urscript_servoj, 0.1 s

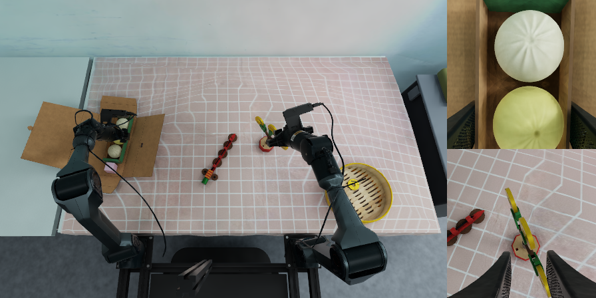R joints 11 79 -67 7 45 -10, 360 -207 221, 56 19 -81, 32 -95 0, 28. L joints 18 114 -76 -14 39 34, 428 406 36, 30 -3 -95, -10 -99 0, 68. Camera 6 -21 1016, 35 0 -94, 0 -100 0
servoj([0.1835, 1.3737, -1.1611, 0.1253, 0.7938, -0.1828]) # right
rq_move(184) # right
servoj([0.3121, 1.9884, -1.3298, -0.2519, 0.6803, 0.5884]) # left
rq_move(80) # left

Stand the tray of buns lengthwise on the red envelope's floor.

servoj([0.3154, 2.0108, -1.3165, -0.2694, 0.6470, 0.6078]) # left
rq_move(95) # left
